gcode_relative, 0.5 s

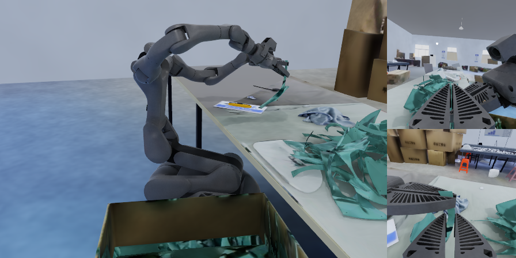R 417 20 286, 68 48 -55, 61 -79 7, 19. L 417 30 338, 50 -86 6, -86 -49 10, 3. Base. Camera 321 -1764 619, -20 92 -34, 98 21 0

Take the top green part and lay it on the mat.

T1 G91 G1 X-1.4 Y-1.1 Z0.2 A0.0 B0.0 C0.0 S42.7
T2 G91 G1 X0.3 Y0.0 Z-0.5 A0.0 B0.0 C0.0 S0.0
